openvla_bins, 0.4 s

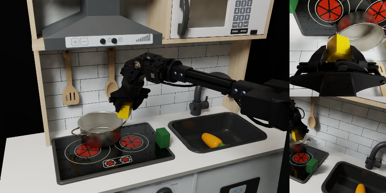R -48 22 676, -29 57 77, -90 11 -42, 40. Camera 467, 3 -92 -39

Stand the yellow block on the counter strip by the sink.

162 125 114 123 131 127 0
